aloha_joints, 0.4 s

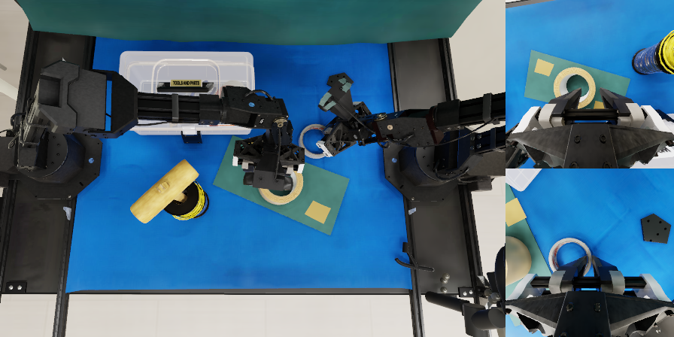R joints -10 -8 64 -46 17 74, 91 -217 16, 28 33 -90, 74 -67 -1, 10. L joints 4 38 -24 -25 80 105, -50 -46 82, -42 3 -91, 11 99 -1, 41. Camera -175 10 793, 20 -4 -98, 0 -100 4
[0.065, 0.666, -0.411, -0.437, 1.403, 1.835, 0.66, -0.170, -0.143, 1.109, -0.801, 0.304, 1.297, 0.16]

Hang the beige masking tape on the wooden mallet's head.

[0.065, 0.697, -0.380, -0.440, 1.356, 1.857, 0.65, -0.170, -0.143, 1.109, -0.801, 0.304, 1.297, 0.00]
